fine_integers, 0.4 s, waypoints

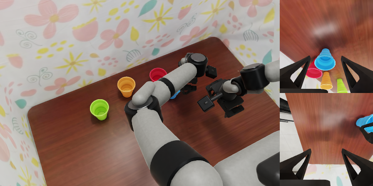R 253 -189 170, 0 0 -100, 100 0 0, 89. L 423 -158 106, -1 0 -100, -86 51 0, 89. Camera 24 261 969, 45 -23 -87, -46 -89 0
25292,-18861,17017,22208,22218,63,8938,42319,-15842,10606,15512,-27239,-25,8941

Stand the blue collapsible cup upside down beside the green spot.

25473,-18855,17020,22188,22227,71,8137,43351,-14609,7312,15514,-27239,-29,8934
